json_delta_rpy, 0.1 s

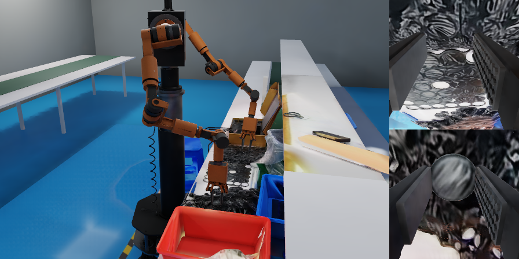R 235 -540 61, -1 0 -100, 97 -23 -1, 34. L 451 41 77, -19 -46 -87, 92 -39 1, 37. Base. Camera 132 -1903 909, 0 94 -34, 100 0 0

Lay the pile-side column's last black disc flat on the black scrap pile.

{"right": {"position": {"x": 0.1, "y": 1.5, "z": -4.7}, "rotation": {"roll": 0.2, "pitch": -0.1, "yaw": 0.0}, "grip": 0.42}, "left": {"grip": 0.52}}
